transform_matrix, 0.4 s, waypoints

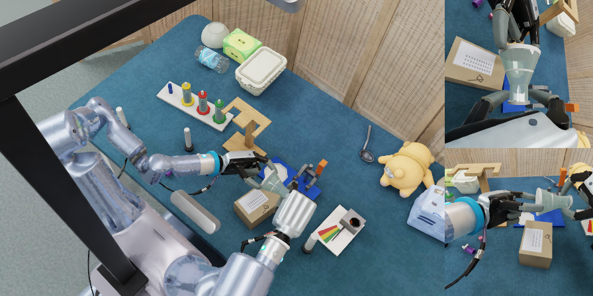R 353 -116 157, 52 53 -67, 78 1 62, 27, tips 3 74 131, 5 125 138, -7 87 84, -25 86 81, -44 91 80. L 351 -49 157, 2 -100 -1, 93 2 -36, 76, tips -1 48 137, -1 142 146, 11 83 87, 29 84 82, 48 90 80. Camera -112 -302 1196, 38 34 -86, 67 -74 0
right matrix: -0.332 0.784 0.524 0.353 0.850 0.009 0.527 -0.116 0.409 0.620 -0.670 0.157; gripper: 0.027; thumb: 0.003 0.074 0.131; index: 0.005 0.125 0.138; middle: -0.007 0.087 0.084; ring: -0.025 0.086 0.081; little: -0.044 0.091 0.080
left matrix: -0.362 0.932 0.021 0.351 -0.002 0.021 -1.000 -0.049 -0.932 -0.362 -0.006 0.157; gripper: 0.076; thumb: -0.001 0.048 0.137; index: -0.001 0.142 0.146; middle: 0.011 0.083 0.087; ring: 0.029 0.084 0.082; little: 0.048 0.090 0.080

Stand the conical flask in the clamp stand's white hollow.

right matrix: -0.332 0.786 0.522 0.353 0.852 0.012 0.523 -0.116 0.405 0.618 -0.674 0.158; gripper: 0.000
left matrix: -0.364 0.931 0.020 0.350 0.008 0.025 -1.000 -0.051 -0.931 -0.364 -0.016 0.158; gripper: 0.086
